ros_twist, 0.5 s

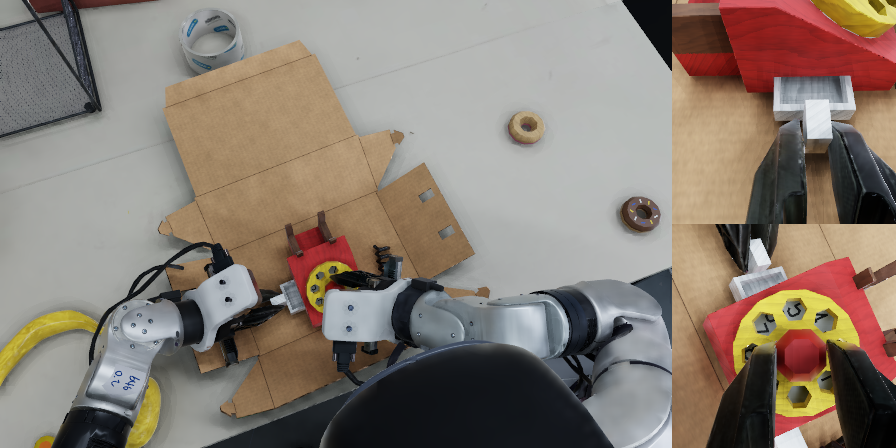R 238 -13 58, 59 50 -63, 80 -40 44, 21. L 261 58 19, 3 -83 -56, -100 -3 -1, 10. Camera 94 45 674, 34 -13 -93, -36 -93 0

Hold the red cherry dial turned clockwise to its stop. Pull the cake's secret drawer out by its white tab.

right_twist: {linear: {x: -0.001, y: 0.002, z: 0.001}, angular: {x: 0.03, y: 0.01, z: 0.02}}
right_gripper: {position: 0.000}
left_twist: {linear: {x: 0.000, y: 0.016, z: 0.000}, angular: {x: 0.00, y: 0.00, z: 0.00}}
left_gripper: {position: 0.000}
